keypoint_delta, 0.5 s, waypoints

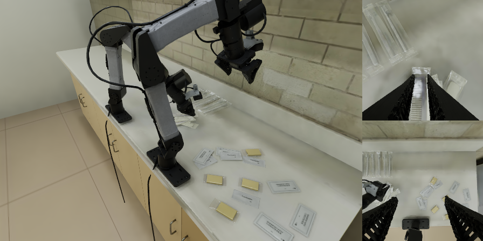R 197 254 650, 36 89 27, 59 0 -81, 94. L 57 529 857, 61 79 5, 8 1 -100, 27. Camera 562, 0 56 83, 100 0 0

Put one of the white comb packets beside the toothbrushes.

R500500500 L501470502498501505498501494
